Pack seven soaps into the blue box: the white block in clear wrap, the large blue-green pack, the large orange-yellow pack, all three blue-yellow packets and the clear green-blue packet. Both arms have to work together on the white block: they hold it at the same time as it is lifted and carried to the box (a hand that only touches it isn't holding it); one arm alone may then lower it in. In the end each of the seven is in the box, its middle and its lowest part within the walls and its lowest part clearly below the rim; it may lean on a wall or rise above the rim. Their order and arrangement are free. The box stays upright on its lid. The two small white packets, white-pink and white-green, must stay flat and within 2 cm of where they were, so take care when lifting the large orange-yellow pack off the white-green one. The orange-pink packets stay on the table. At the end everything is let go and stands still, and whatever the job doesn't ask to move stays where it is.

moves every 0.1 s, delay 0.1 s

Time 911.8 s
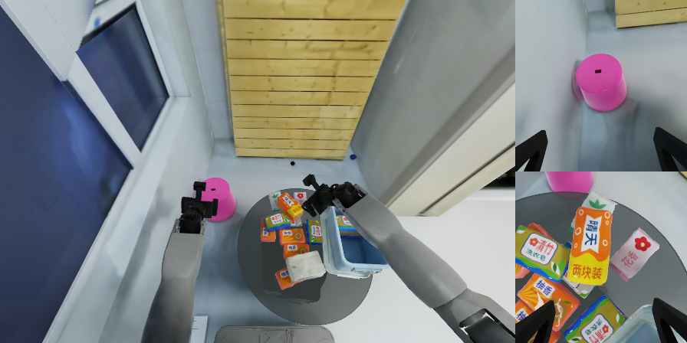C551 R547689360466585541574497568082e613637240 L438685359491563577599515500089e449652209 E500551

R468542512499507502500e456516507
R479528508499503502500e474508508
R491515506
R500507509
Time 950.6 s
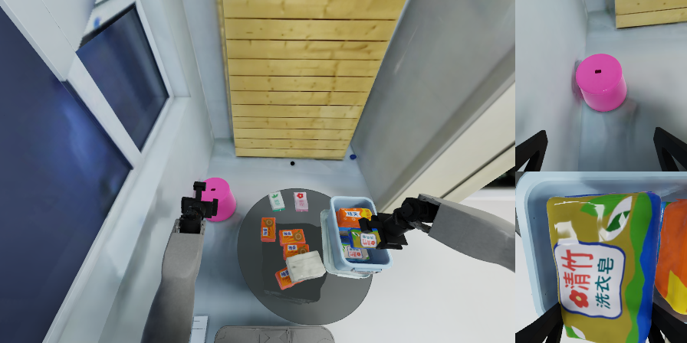C551 R600682317486599500504500600065e663584236 L438685359491563577599515500089e449652209 E500551

R499499501
R499499501
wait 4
R499506500
R499512500
R499526500
R499538499
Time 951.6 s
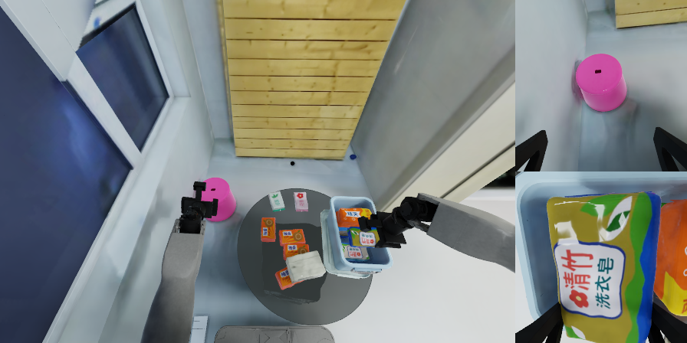C551 R599683319486599501505499600065e663585236 L438685359491563577599515500089e449652209 E500551

R498545498
R497547496
R497542496
R497536497
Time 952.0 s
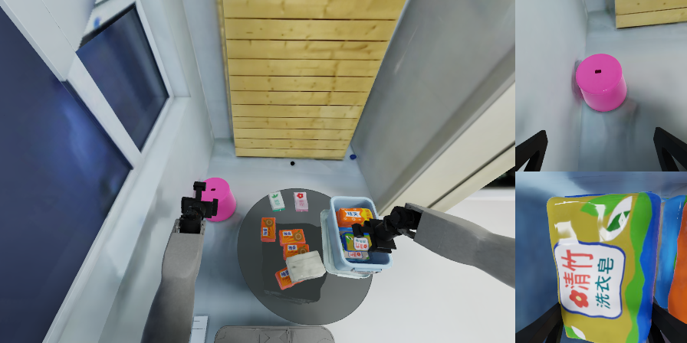C551 R599699319486599501505500600065e659592238 L438685359491563577599515500089e449652209 E500551

R499527499
R499520502
R499515500
R499513498
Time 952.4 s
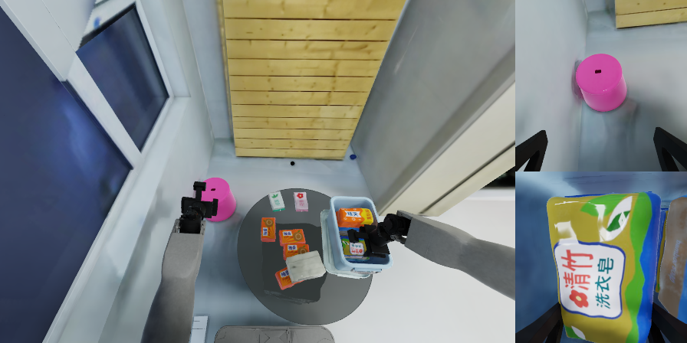C551 R599709318486599500505500600065e656597239 L438685359491563577599515500089e449652209 E500551

R499509498500499500514
R499506499501499500512
R500503499501500500510
R500503498
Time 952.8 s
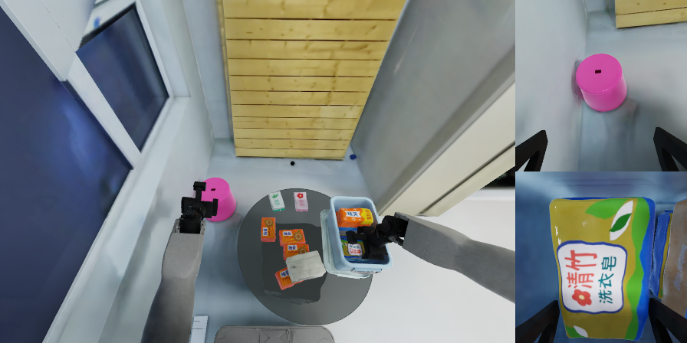C551 R599711319485599501505500600075e655599240 L438685359491563577599515500089e449652209 E500551

R501503498
R501503498
R501502498
R500502499
hold
R500496500 L506501496500503500500
R500490500 L512501491500506500500
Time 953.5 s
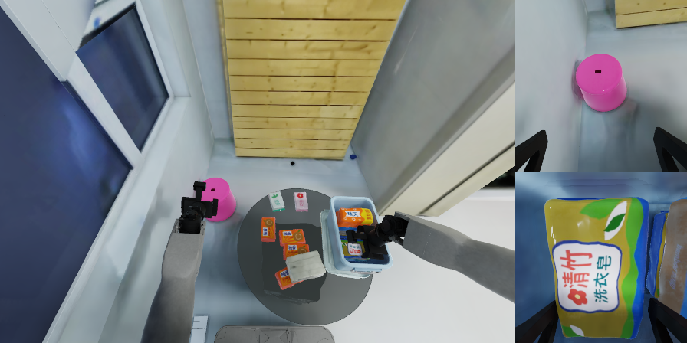C551 R599710319485599502505499600075e655598240 L438685359491563577599515499089e448652208 E500551

R498482498 L526503477501513501500
R499477498 L536505466501518501500
R491467496501498501500 L545508456501523501500
R481458495503496503500 L547508452501524502500
